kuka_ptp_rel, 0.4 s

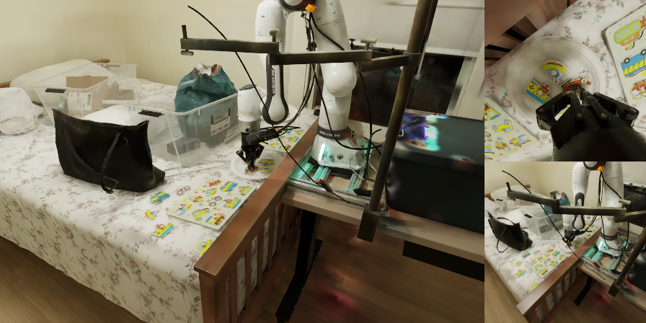R joints 13 21 6 -163 -14 180 63, 293 135 28, -6 1 -100, 50 86 -2, 11. Camera -228 1201 718, 41 -77 -49, -88 -47 0

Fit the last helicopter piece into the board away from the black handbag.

PTP_REL {A1 -11.53, A2 -8.64, A3 11.02, A4 -2.66, A5 2.65, A6 -6.46, A7 -3.15}
GRIP(0.0)
